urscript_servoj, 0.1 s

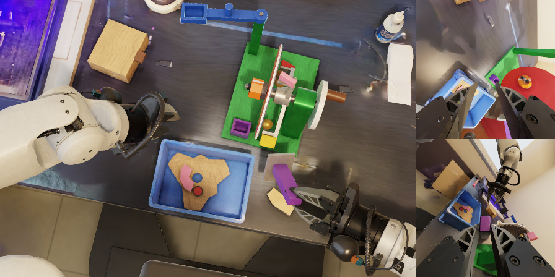R joints -60 7 8 -124 -17 -36 -15, 243 -124 173, 31 91 -28, 64 2 77, 18. L joints 38 -13 -13 -129 -168 -7 41, 344 119 129, 32 -48 -82, 64 -53 56, 41. Camera 107 1 1068, 23 4 -97, 18 -98 0
servoj([-1.0550, 0.1171, 0.1315, -2.1605, -0.2964, -0.6257, -0.2692]) # right
rq_move(199) # right
servoj([0.6650, -0.2247, -0.2256, -2.2493, -2.9391, -0.1138, 0.7128]) # left
rq_move(128) # left

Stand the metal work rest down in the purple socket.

servoj([-1.0849, 0.0546, 0.0717, -2.1152, -0.5021, -0.5968, -0.4996]) # right
rq_move(254) # right
servoj([0.7204, -0.1341, -0.1989, -2.2834, -2.9217, 0.0421, 0.5483]) # left
rq_move(123) # left
